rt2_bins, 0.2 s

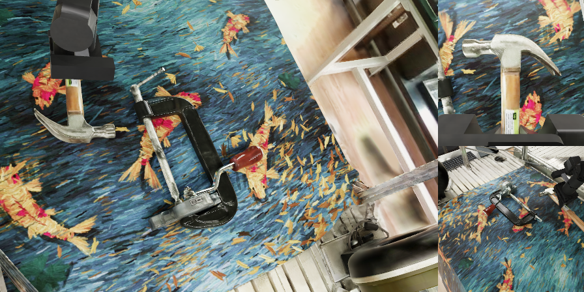R 388 -184 70, 31 -6 -95, -23 -97 -2, 27. Camera 804 -371 766, -23 50 -84, 39 83 38

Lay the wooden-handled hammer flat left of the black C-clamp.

0 129 128 127 129 128 128 255
